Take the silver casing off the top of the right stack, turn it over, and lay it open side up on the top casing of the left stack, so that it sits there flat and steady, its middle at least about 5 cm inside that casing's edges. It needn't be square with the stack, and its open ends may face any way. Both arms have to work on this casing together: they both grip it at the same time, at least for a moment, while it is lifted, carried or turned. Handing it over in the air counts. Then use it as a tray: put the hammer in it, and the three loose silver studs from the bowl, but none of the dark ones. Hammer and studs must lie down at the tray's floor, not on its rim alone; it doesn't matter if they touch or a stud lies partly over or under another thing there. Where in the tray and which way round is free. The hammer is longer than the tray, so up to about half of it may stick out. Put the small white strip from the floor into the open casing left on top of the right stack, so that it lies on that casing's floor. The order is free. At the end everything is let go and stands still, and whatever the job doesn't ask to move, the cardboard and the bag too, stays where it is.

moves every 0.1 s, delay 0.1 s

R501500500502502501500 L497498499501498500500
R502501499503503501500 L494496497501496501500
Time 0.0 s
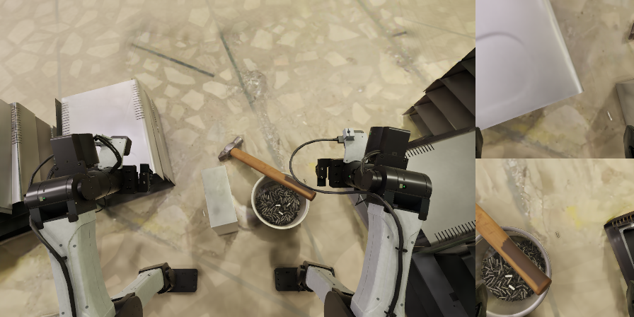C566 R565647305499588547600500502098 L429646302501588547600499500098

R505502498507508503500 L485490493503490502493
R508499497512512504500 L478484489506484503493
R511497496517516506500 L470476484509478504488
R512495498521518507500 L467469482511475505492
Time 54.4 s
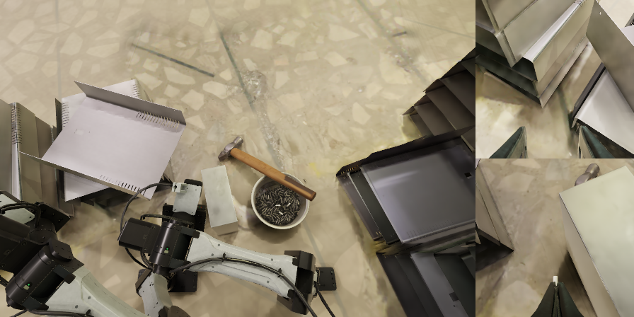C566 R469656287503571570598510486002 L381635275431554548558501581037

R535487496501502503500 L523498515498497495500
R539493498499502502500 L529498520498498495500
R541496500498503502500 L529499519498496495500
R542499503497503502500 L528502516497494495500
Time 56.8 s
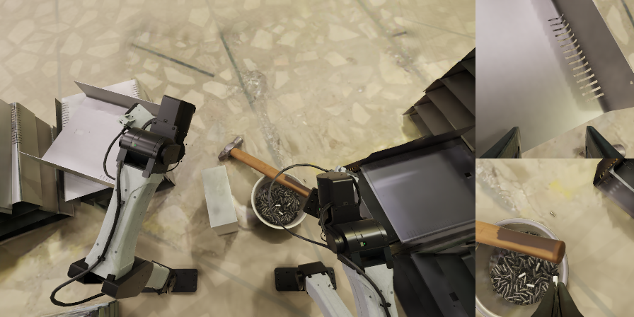C566 R559658289519585550591505458002 L447638327458571556564479574045

R527511516499492503500 L533522521499499494505
R528511517499492503500 L533524520498500494500
R530511518499492503500 L534524520498500493500
R533511518500492503500 L534526520498500493500
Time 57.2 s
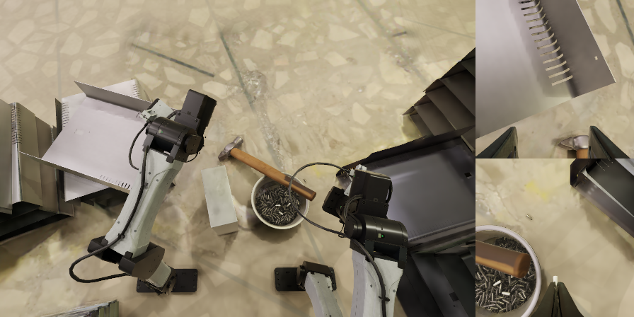C566 R570660288520587545589503455002 L457643334462573557563475574050

R534509518501492502500 L534527519498499493500
R536507518502493502500 L535529517497500493500
R537505518503493501500 L535530516497500493500
R540502519505494501500 L534532515496500493500
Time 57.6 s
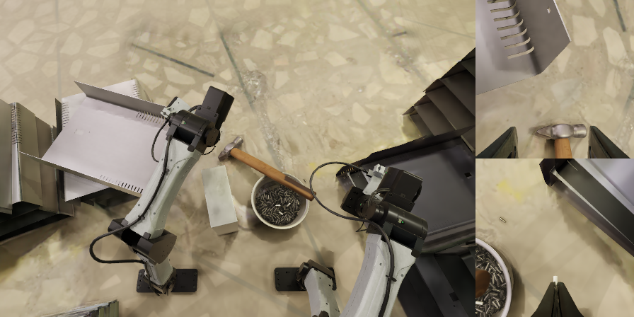C566 R583664288520590539588501453002 L468650341468576557561470574050

R541500519506494500500 L534533514496499494500
R543500519506494500500 L534535512495499494505
R544500518505495500500 L533537509494499494505
R545501517505495500500 L532539505493499493500
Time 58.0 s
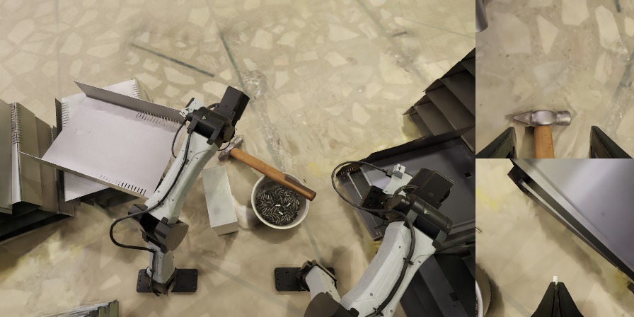C566 R598667288520592535587500451002 L480659347475579555559467574053

R546502517505496500500 L531540504493499493500
R546502517505496500500 L530542500493499493500
R547503517505497499500 L529543498493499493500
R546504518505497499500 L527546492492499494500
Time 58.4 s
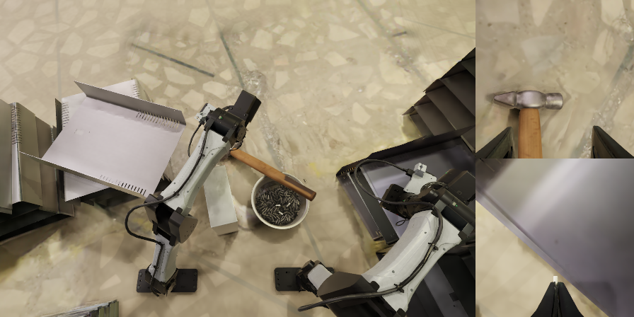C566 R613668289520592532586499449002 L490669349482583552555465576054

R546506517504497500500 L525551489491499494500
R540509517504497500500 L522555484490500495500
R532512516505497500500 L519552482491500495500
R520511514505497500500 L513539484493500496500
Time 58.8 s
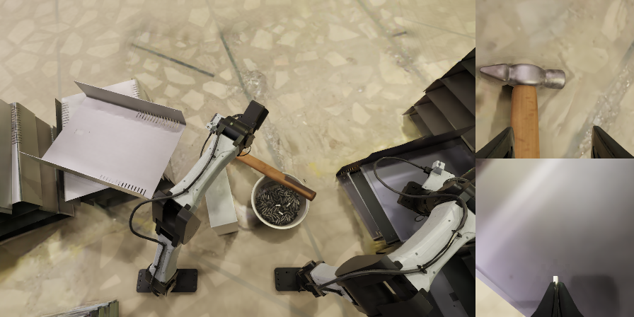C566 R625670290521593530586497448002 L498682347488587547553466578054

R514510514506497500500 L510527485496500496505
R511510513506497500500 L507518486498500495505
R510513512506497501500 L505515484498500496500
R508516511505497502500 L504509485498500496500
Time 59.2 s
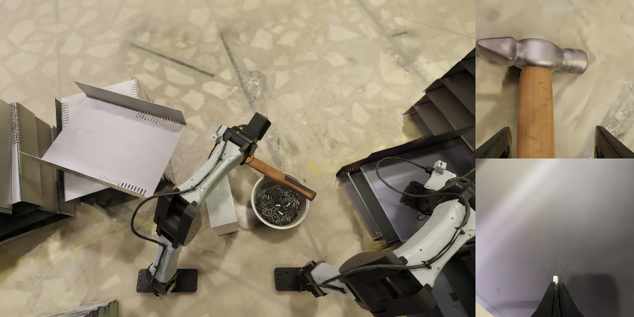C566 R628671291522593530586496449002 L501692344491590543552468579058

R507516510505498502500 L503501488499500497500
R506515510505498502500 L501501488
R506514510505498502500 L499502487499501499500
R505513510505498502500 L499504485
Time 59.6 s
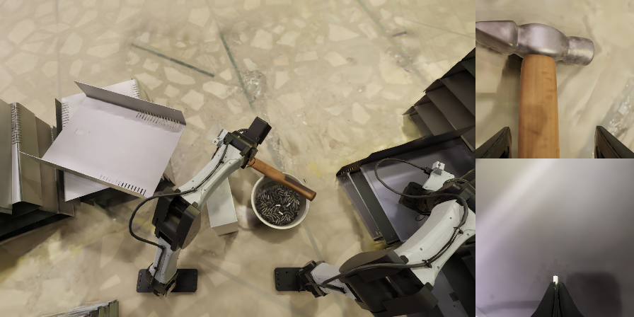C566 R628674291522593530586496449002 L503696342494591542550466580058

R505512510505498502500 L499504485498501499500
R505513510505498502500 L499503486
R505511510505498502500 L498502488
R504511510505498502500 L497500489
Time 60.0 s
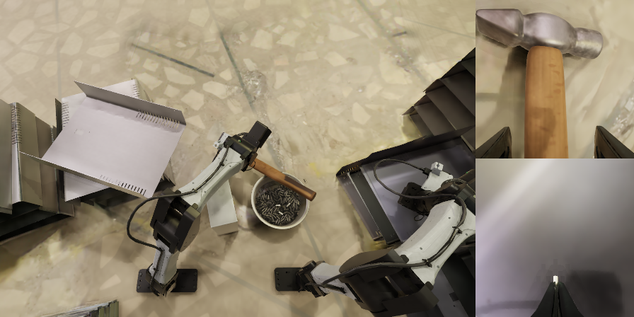C566 R629675291522593530586496449002 L504698340496591542550466579058

R504509509505498502521 L496499490
R504509509505498502521 L496498490
R504508509505498502514 L495498489
R504508509505498502500 L495498489
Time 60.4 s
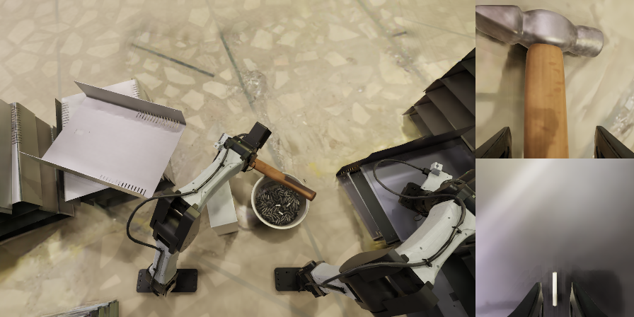C566 R629675292522592531586496449022 L504698340496591542550465579058

R503508508504498503500 L495498489
R502506507503498502500 L496498491
R501503504502498501500 L497499494
R500500502 L497502495
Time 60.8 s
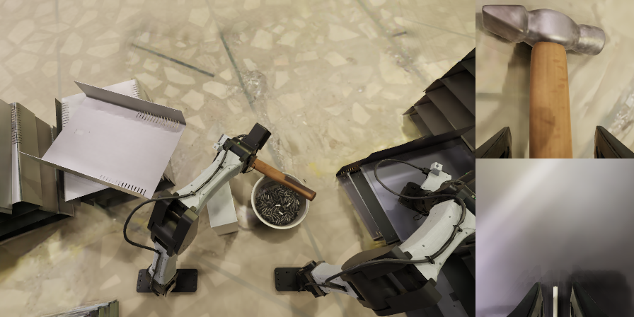C566 R630677293520592534587499450022 L504697338497591542550465579058

L497503497
L498503498
hold
hold
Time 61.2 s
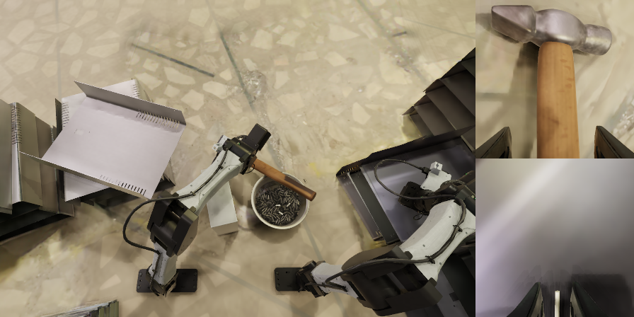C566 R630678294520591535587500451022 L503698337496591541551467580058

hold
L501504502
L502507504500500499500
L503515508
L504521511500499498500
L504521511
L503526511
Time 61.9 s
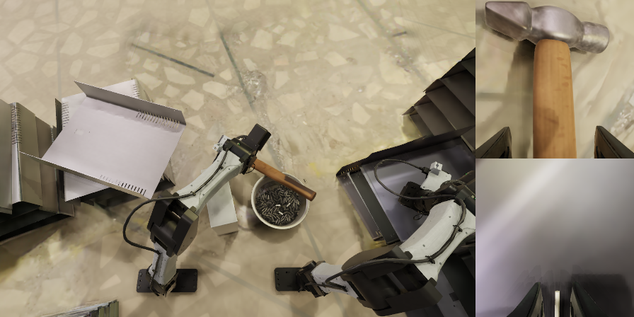C566 R630678294520591535587500451022 L504698337497591541550466579058

L501530511
L500531511
L498527510
L497524510
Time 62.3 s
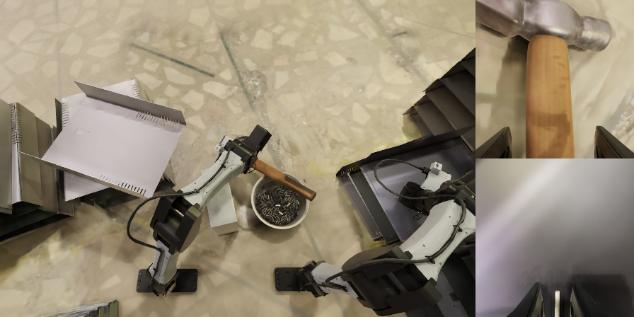C566 R630678294520591535587500451022 L505702339498591542550465579058

L497523510
L496524510
L496527509
L496525508
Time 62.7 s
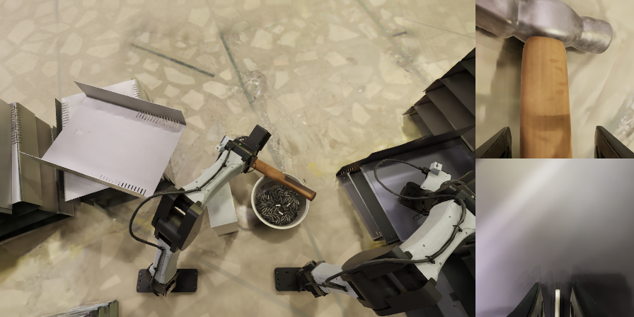C566 R630678294520592535587500451022 L505704340499591542549464579058

L496523507
L496522507
L496520507
L496520506
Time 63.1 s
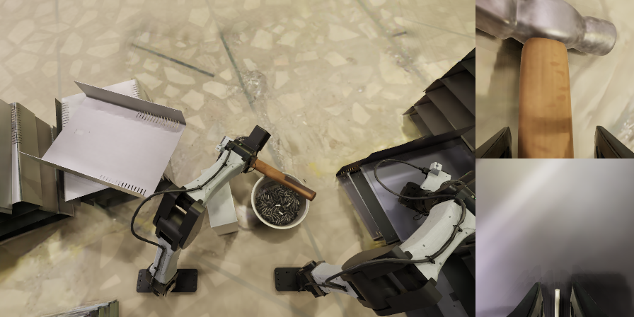C566 R630678294520592535587500451022 L505705341499591542549464579058

L496519505498500502500
L496518505
L496518505
L496518505498500502500
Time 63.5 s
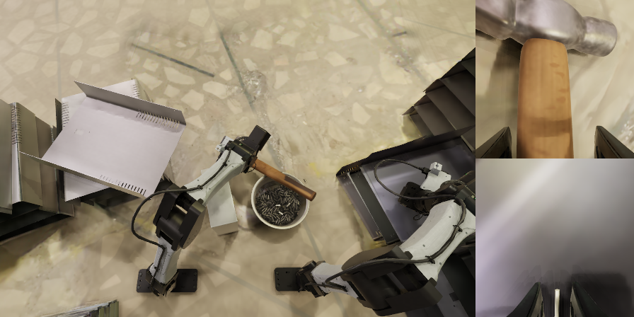C566 R630678294520592535587500451022 L505706342499591542549464579058

L496516504498500502500
L497509502
L500502502
L501498501
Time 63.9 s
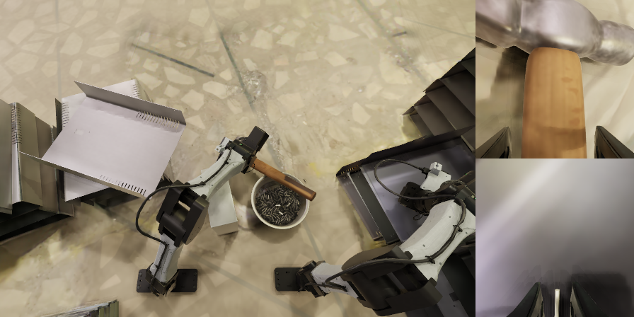C566 R630678294520592535587500451022 L504711342497592540549467580058

L501498500
hold
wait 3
L500499500500500500460
L500498500500500500460
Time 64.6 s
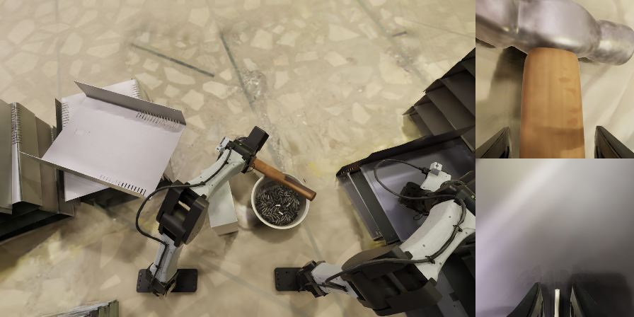C566 R630678294520592535587500451022 L504711343497591540550466580058

L500498500500500500460
L500499499500500500461
L500499499500500500461
L500499499500500500461
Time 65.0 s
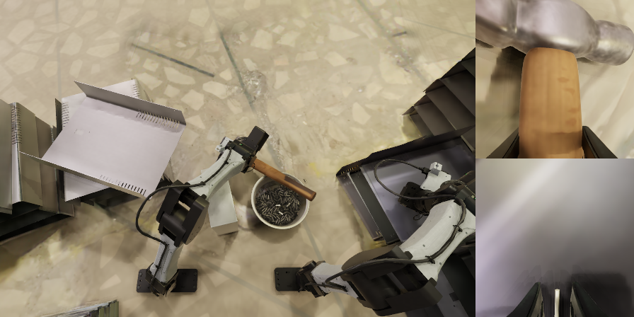C566 R630678294520592535587500451022 L504711343497591541550466580039

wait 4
L500493501501500500490
L500488503502500500490
L501474507505499499490
L503459512509499498490
L503458514509499498490
L503445519513499497490
L505432526517498496490
L506433528518498495490
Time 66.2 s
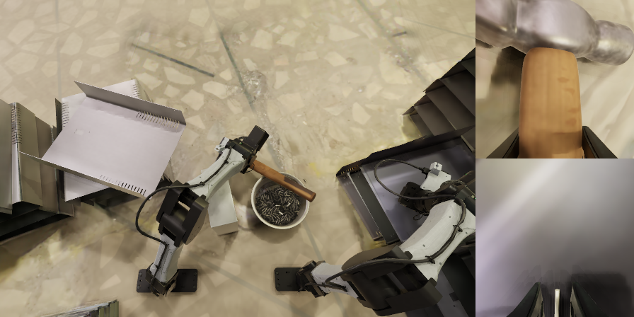C566 R630678294520592535587500451022 L503710341495593537550470581039

L508435530520498494490
L508427534523498494490
L506430533522498494490
L507430533522498494490
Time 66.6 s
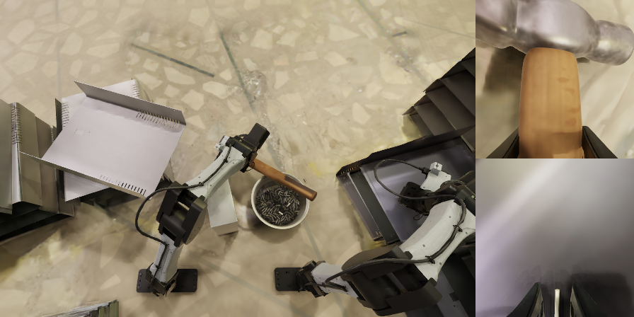C566 R630678294520592535587500451022 L503707341495593537551471581039

L506435532522498494490
L505438530522497495490
L502425535525497496490
L502425535525497496490
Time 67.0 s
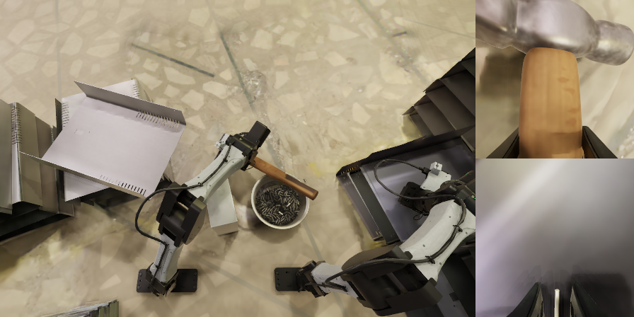C566 R630678294520592535587500451022 L504704342495592538551470580039

L502429534524497496490
L498424534524497497490
L498431529522497497490
L498434528521497496490
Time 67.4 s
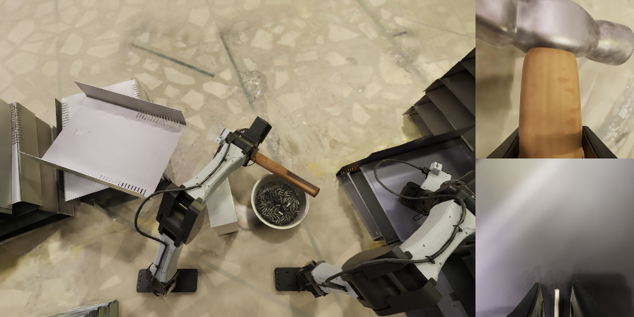C566 R630678294520592535587500451022 L504698345495590543552465578039

L495427531524496497490
L495430529523496497490
L496431528522496496490
L496432528523496496490
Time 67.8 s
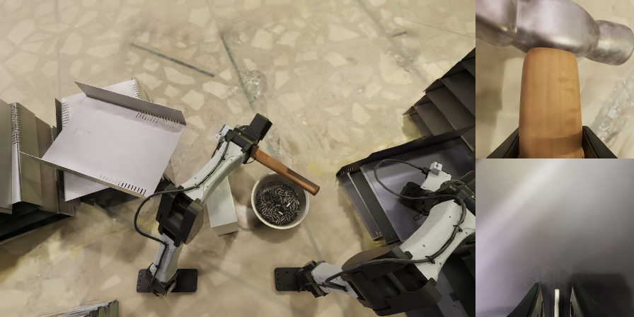C566 R630678294520592535587500451022 L504695347495589545552464577039

L492423531525496498490
L493424529524496498490
L494426529524495497490
L494433527523495496490
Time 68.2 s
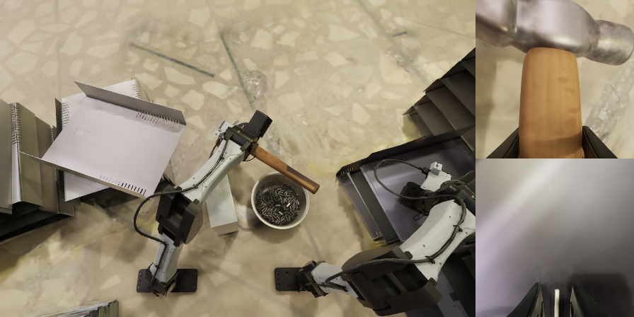C566 R630678294520592535587500451022 L504692348494587548553462576039

L490427528524495498490
L491429527523496497490
L492429526523496497490
L489420531526495498490
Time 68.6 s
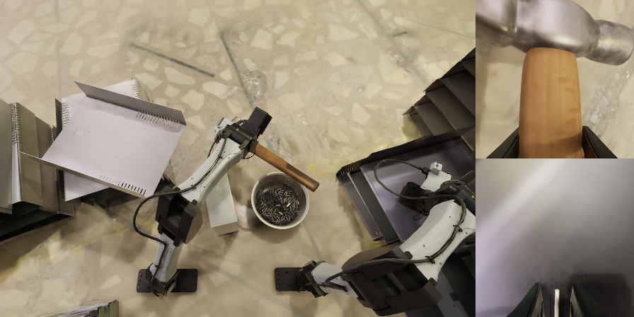C566 R630678294520592535587500451022 L503688351493586551553460574039

L491423528525495497490
L493426527525495497490
L492430526524495497490
L487422528526495498490
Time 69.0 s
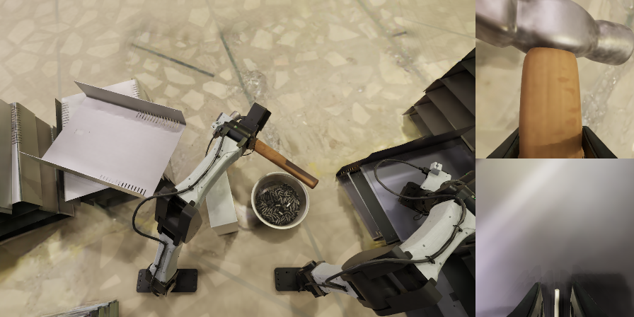C566 R630678294520592535587500451022 L502683353492583554554458573039

L488422528526495497490
L489424527526495497490
L490430524524494496490
L487420527527494497490
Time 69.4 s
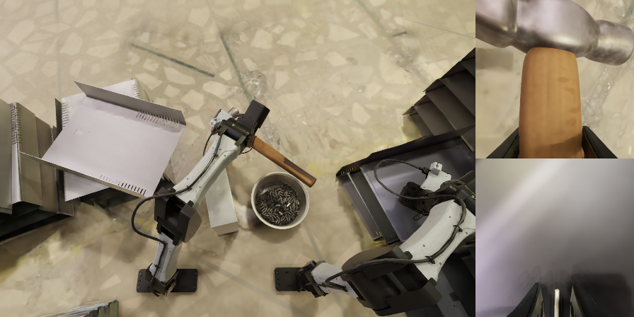C566 R630678294520592535587500451022 L500681354491582557555457571039

L489420526527495496490
L490421525526495496490
L490426523525494496490
L492428521525494495490
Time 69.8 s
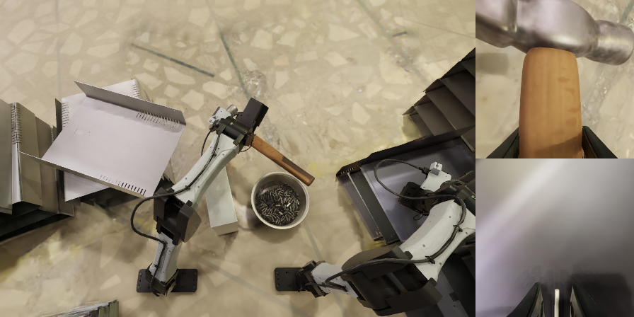C566 R630678294520592535587500451022 L499679356490581558556456570039

L493430520524494495490
L494431519524495495490
L489420524527495496490
L490427522525495496490
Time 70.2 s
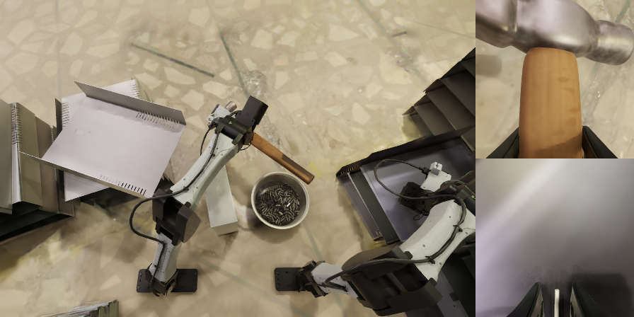C566 R630678294520592535587500451022 L498676357489579561556455569039

L490439521521495497490
L485449521519495499490
L483456521517496501490
L480454522517497502490
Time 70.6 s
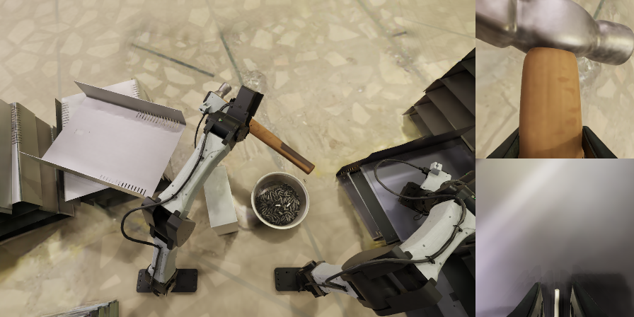C566 R630678294520592535587500451022 L495658360488568573553442562039

L483454520517497500490
L482444520520497499490
L480439518521497499490
L478434518523498499490
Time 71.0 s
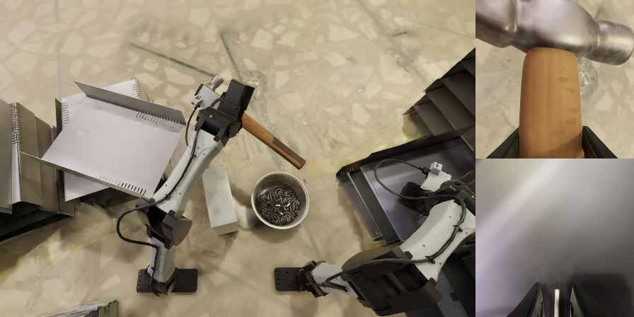C566 R630678294520592535587500451022 L488653363484564575555442560039

L482440517522498498490
L480438516522497498490
L478440516522497498490
L477441516521497499490
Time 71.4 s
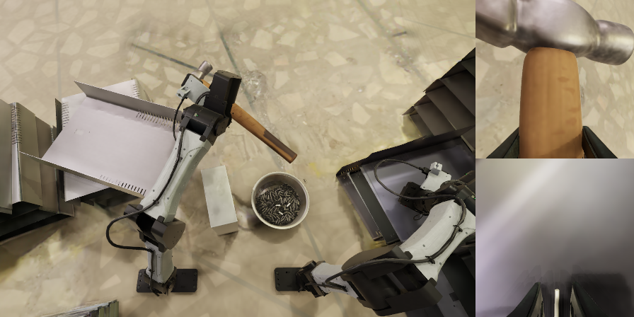C566 R630678294520592535587500451022 L480641365481555581556438555039

L482446515520498498490
L479443513520497497490
L477439510521498497490
L474434509522498497490
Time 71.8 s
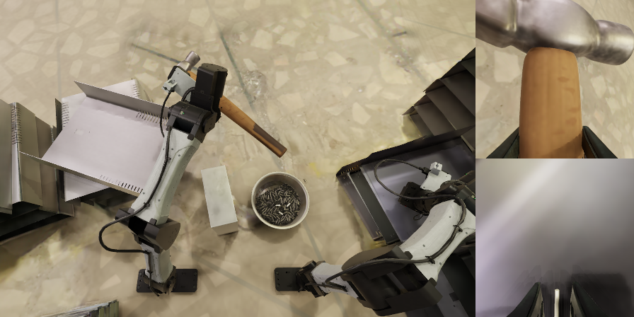C566 R630678294520592535587500451022 L471634367477550584557437553039

L478438508522498496490
L477437506522498495490
L477438504522498495490
L478441504521499496490
